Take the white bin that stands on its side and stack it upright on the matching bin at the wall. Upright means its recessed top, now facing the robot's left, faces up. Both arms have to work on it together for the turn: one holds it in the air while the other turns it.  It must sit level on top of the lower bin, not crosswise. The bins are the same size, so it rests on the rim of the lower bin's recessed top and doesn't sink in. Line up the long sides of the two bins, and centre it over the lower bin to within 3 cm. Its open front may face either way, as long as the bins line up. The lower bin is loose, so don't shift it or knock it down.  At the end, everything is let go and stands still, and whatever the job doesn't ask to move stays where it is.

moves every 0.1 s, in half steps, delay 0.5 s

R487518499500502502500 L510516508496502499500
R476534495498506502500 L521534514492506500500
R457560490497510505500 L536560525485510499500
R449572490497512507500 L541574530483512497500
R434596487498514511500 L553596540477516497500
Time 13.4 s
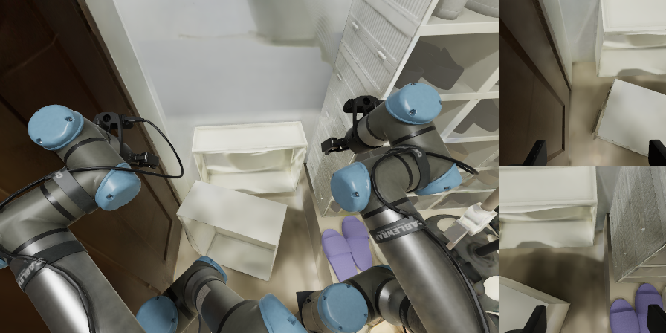C551 R565633367496588547600502505087 L415634357498588547600500503088

R427610484496516511500 L558608543473520495500
R421620484495520513500 L561620547469522496500
R423620483495522513500 L554620546467522497500
R425622485495524515500 L550622545464524495500
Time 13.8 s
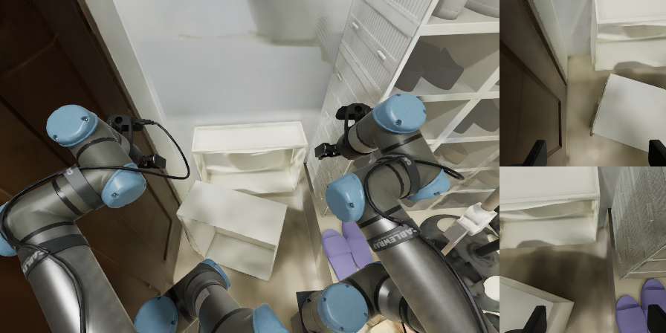C551 R560640366496589546600504501087 L419641360501591541600500499088

R427624484495524515500 L546622544462528496500
R432626485493526516500 L535622542460530494500
R436626487493528518500 L527622539456532495500
R449616490491530518500 L509612533454532493500
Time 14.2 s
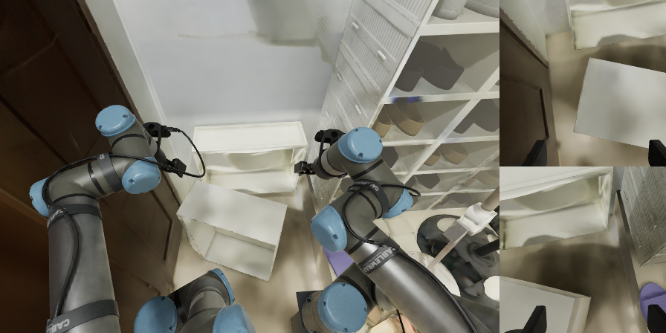C551 R547660364494590544599511490087 L429660367507597524599496487088

R458606492491530518500 L499602527456532495500
R472582493493524516500 L485578517462528496500
R482566493495520513500 L482562512467524497500
R493542497496514509500 L479540506475518497500
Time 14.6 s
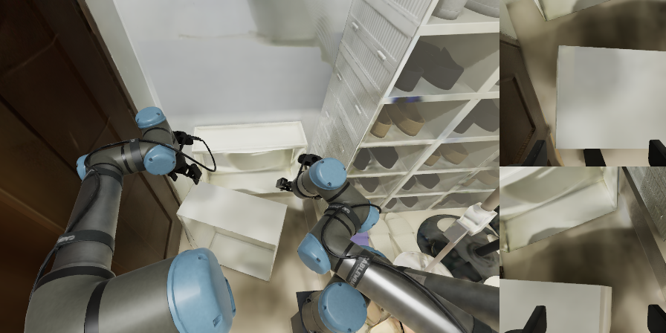C551 R534682361492590542594521474087 L437683375512599498595488472088

R496530499495512507500 L482530504481514498500
R500514500499506504500 L490514502491506498500
R500506500 L496506501
hold
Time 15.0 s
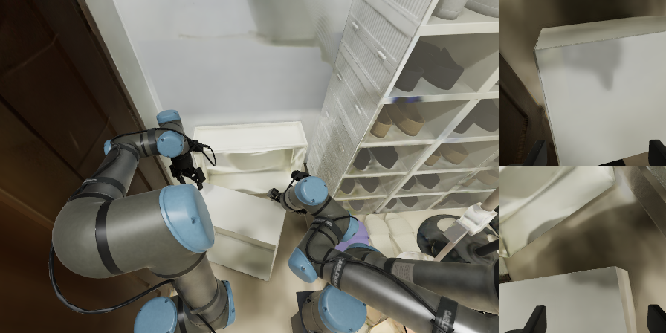C551 R527700360489591540586529457087 L437700379512594470588475459088

hold
hold
R500516500 L498514500
R498530498 L496530501
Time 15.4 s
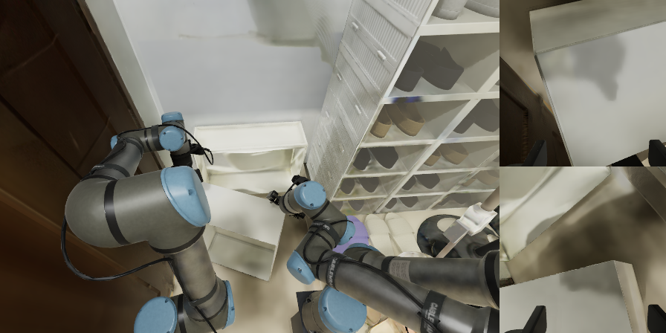C551 R526705359488591539581531451087 L434705380511590459584469456088

R497550496 L496548501
R495554497 L498556500
R492552500 L509552496
R488542502 L519544492
R485524505 L527524490
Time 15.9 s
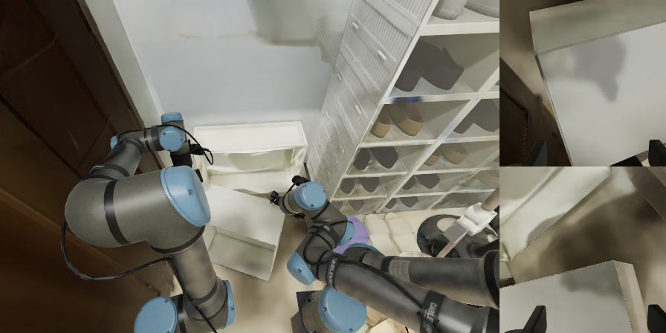C551 R526706359488591539581532451087 L434706380511590459584469456088

R485512505 L527512490
R488500502 L521502494
R491498504 L517498494
R494498501 L508498498
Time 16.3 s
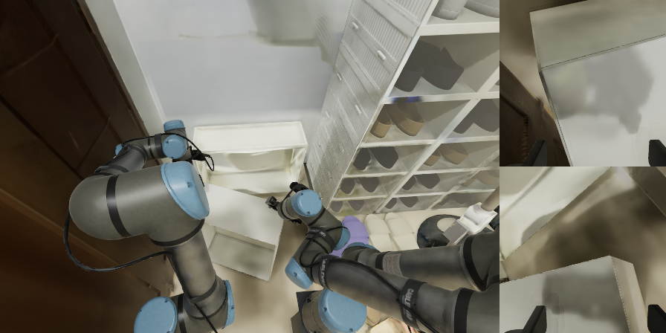C551 R525715359488591539581532451087 L434715379511591459584469456088

L506498499
hold
hold
hold
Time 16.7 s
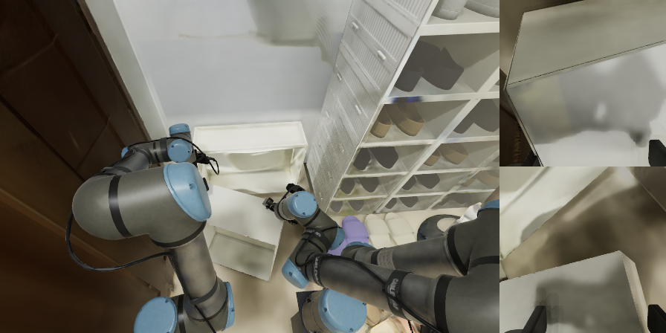C551 R522718360488591539581532451087 L438717378511590459584469456088

R496494501 L504496499
R494490501 L506492499
R500480508 L509480502
R501470516 L512472508
R514466536500496502500 L520468518500496500500
R520470549500492502500 L528472525500492500500
R533478571500488502500 L540480535500488500500
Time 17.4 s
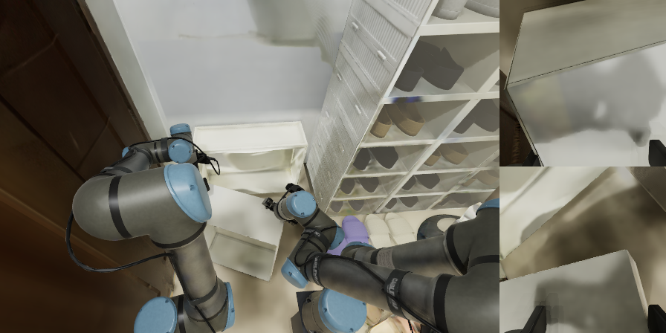C551 R522718360488592539582531451087 L439717378511590459584469456088

R537482580500486502500 L543488540500486500500
R544490595500484502500 L550496547500484498500
R545492601500482502500 L553498550500484498500
R547496611502480502500 L556500554500482498500
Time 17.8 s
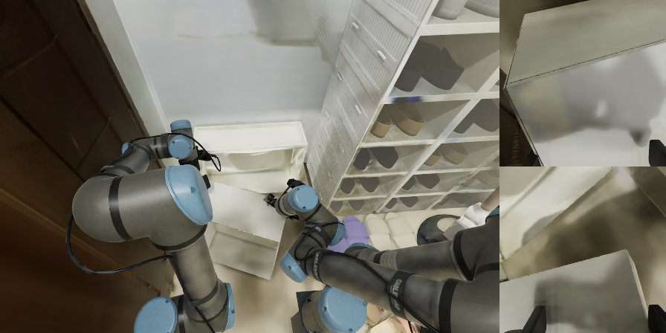C551 R524714364488592538582531452087 L441713380512591459585470457088

R546494613502480502500 L556500556500482500500
R542494614502480502500 L554500556500482498500
R539496610500482502500 L552500555500482498500
R532496604500482502500 L547500552500482498500
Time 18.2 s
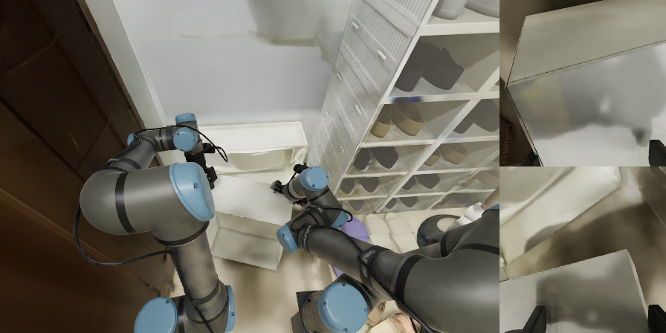C551 R532712378485592536586530459087 L448711387515591460589470465088

R528498598500482502500 L545500548500484500500
R520498586500484502500 L539502543500486500500
R516502578500486502500 L537502539500488498500
R511504561500488502500 L529506533500488498500
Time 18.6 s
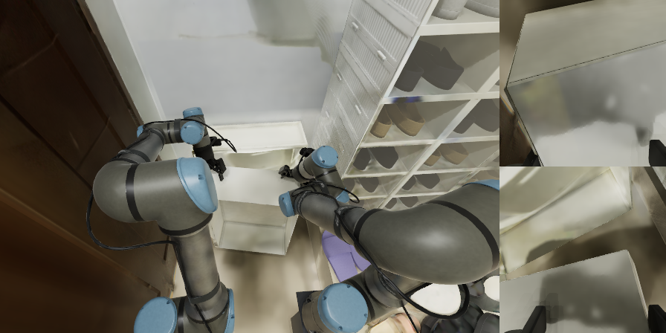C551 R541711398481592535590531470087 L457711397519591462592470476088

R507506552500490502500 L526508527500492498500
R501512535498492502500 L518514519502494500500
R499514525 L515516513
R496516511 L511518506
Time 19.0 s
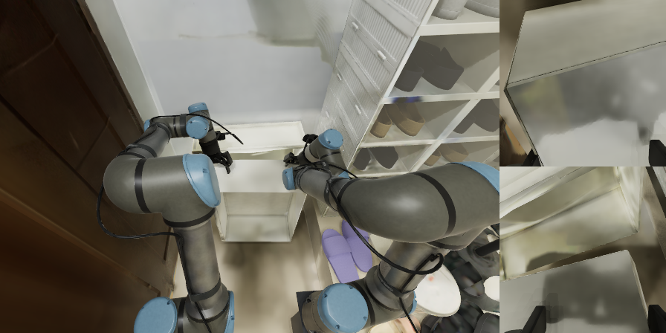C551 R547712415477592533593531479087 L463711406523591464594470485088

R495514505 L511518502
R492510502 L508514500
R492510500 L508512500
R492506500 L508508498
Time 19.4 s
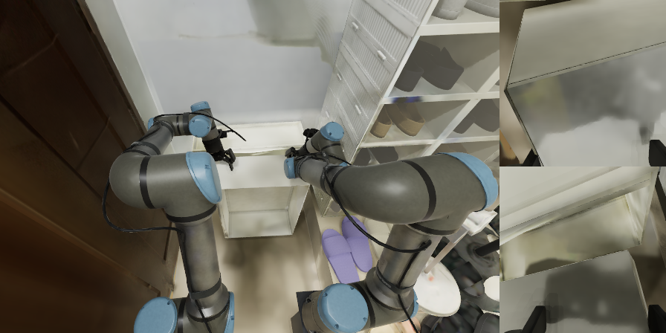C551 R550714424475592531594531484087 L466713410525591466595470490088

R492502500 L508504498
R492500500 L508500498
R492498500 L508500500
R492498500 L508500500
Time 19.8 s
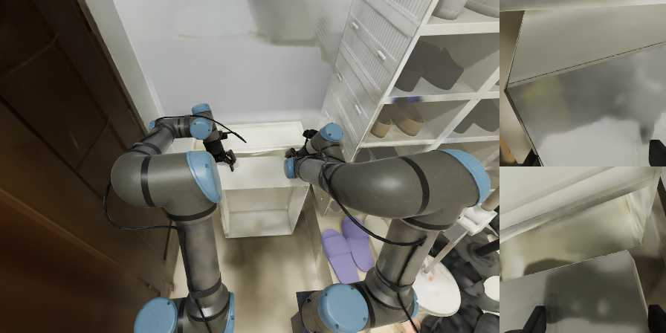C551 R550716425475592531594531484087 L466716411525591466595470490088

R492498500 L508500500
R492498500 L508500500
R492498500 L508500500
R508492498 L490498500
R524486499500500500500 L471496498
R524460489 L465488491
R515438483 L472482483
R478434464498500488500 L487480468508498500500
R453450450493500477500 L491484457516496497500
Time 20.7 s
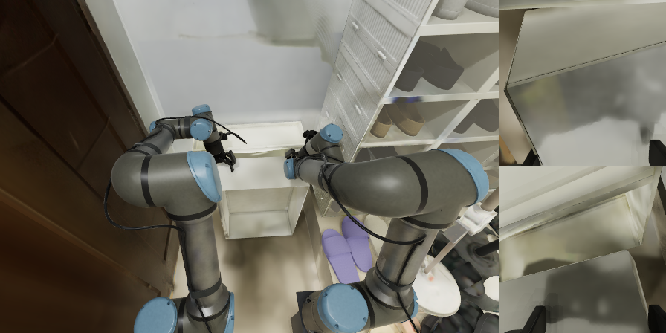C551 R550717425475592531594531484087 L466717410525591466595470490088

R431462431492498459500 L493488444525494495500
R431468420492498453500 L492490440529494492500
R438474409499496443500 L492494432534492495500
R448478405502496440500 L492496430534492497500
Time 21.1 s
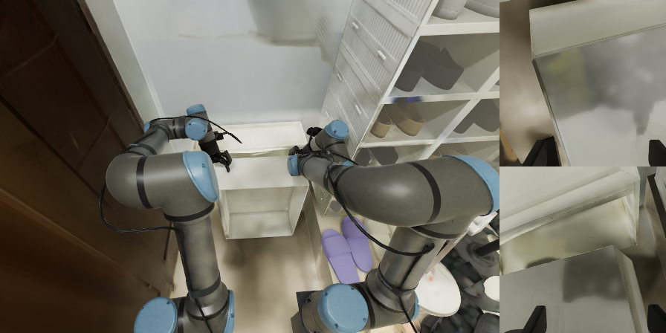C551 R553710423476592531594530484087 L462715408525591467595470490088

R465484407509492435500 L492502432537490501500
R474490415513490436500 L493506436537490503500
R487496427520484437500 L495512444536488505500
R493500436522480440500 L495514448534488507500
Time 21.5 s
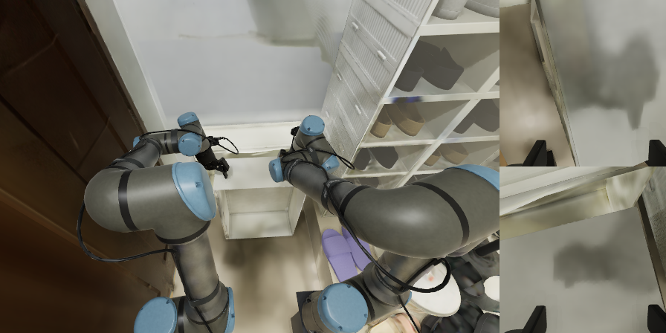C551 R542703410499596526599505484087 L460713398529594482594468489088

R497504447525476442500 L497518456533486512500
R499506455528474445500 L499520457531486514500
R497506466528470447500 L499526465530486516500
R498506470528466449500 L500528469530486516500
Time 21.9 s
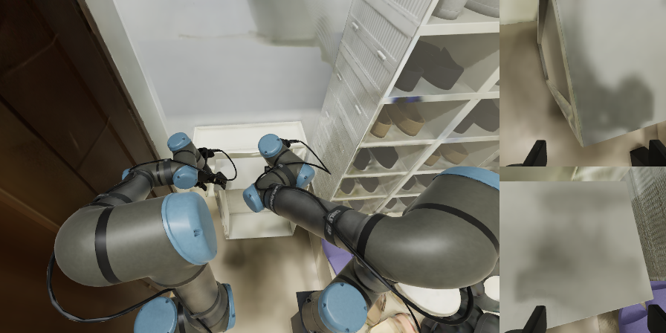C551 R535701394535588533594467488087 L459714386529595505595471488088

R496506478526462450460 L501530477528486519474
R494506483527460452460 L502532481528486519474
R492502491525458454460 L503536487526486519476
R491502494523456454475 L504536489528486519493
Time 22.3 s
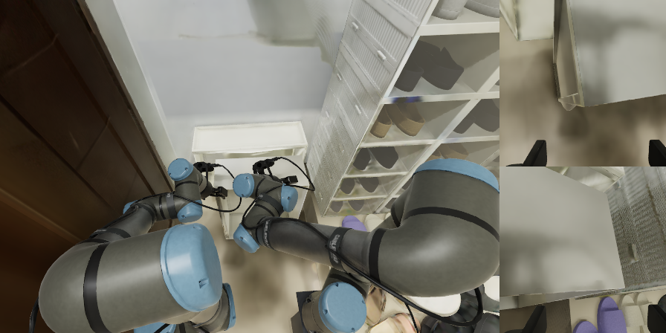C551 R535701385557563552577436493087 L458717378521594527598481491088

R485500497521454455490 L505536495528486519500
R482500500519452455500 L504538497528486519500
R476502503518450458500 L504540501528488517500
R475506505514450458500 L505538503528488517500
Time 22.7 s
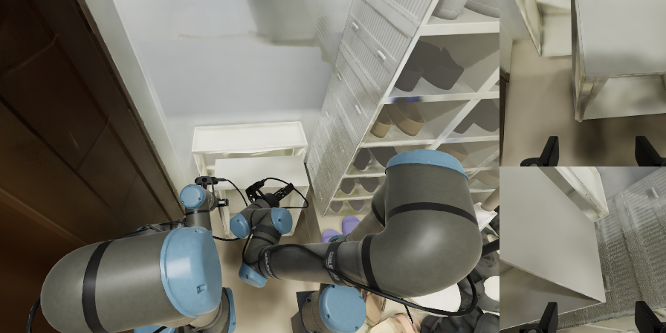C551 R534702381557534575555416496062 L458723374507589546600493497066

R473512506509452465500 L504534507528492515500
R477516507506456468500 L504530509527492511500
R477528509500454471500 L503528514532496508500
R478538511496450470500 L503526516538498506500
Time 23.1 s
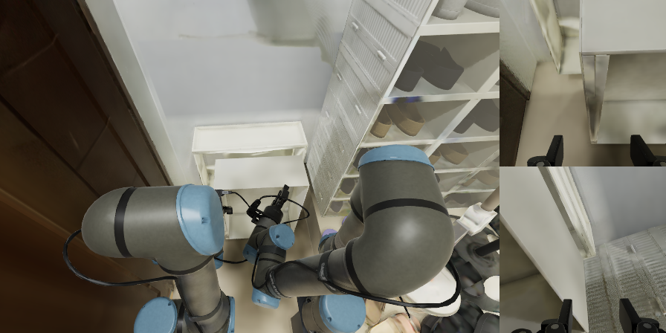C551 R531702381538508592530405496045 L459729373493579561600505506062

R486550509491450477500 L500522518542504504500
R495554507490452484500 L499516516543506499500
R509544506491460494500 L497508515540512496500
R520530506494466501500 L498502511539514492500
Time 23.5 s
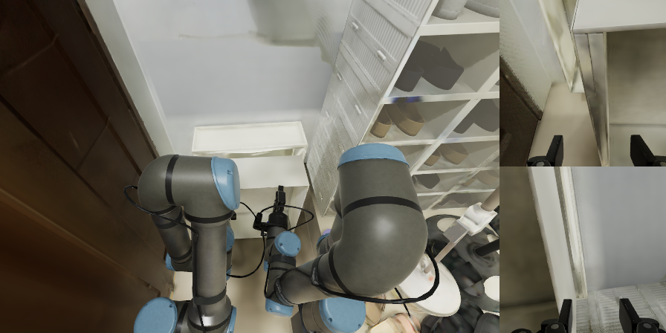C551 R526704382509497600509400496045 L460735375483565574598511513062

R526510505499476504500 L496496509531514492500
R527500503501482506500 L497496507527512492500
R525492501505488505500 L497494505519510494500
R522490499505492505500 L496496503515508495500
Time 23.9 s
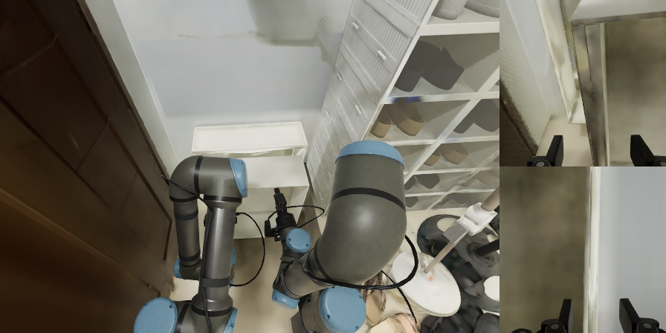C551 R524713383478502598496400502045 L460738378484544589599509514062

R512494500 L498498500508504498500
R504498499
hold
hold
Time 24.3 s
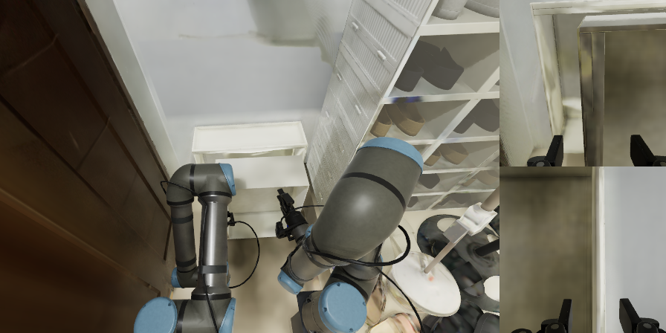C551 R528714384463502593498400502045 L459737379493526596600502507062

hold
hold
R501500516 L501500516
R503498532 L501498533
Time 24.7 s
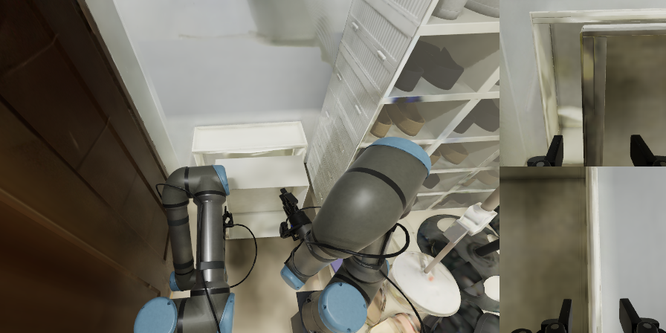C551 R530714384461500592500400500045 L459737380496521598600500504062

R501498547 L499496547
R499498547 L498496547
R497500556500500500491 L499498555500500498488
R498500562500500500491 L499498564500500498488
R498500558500500500488 L498496562500500500479
R500500549 L497496554500500500490
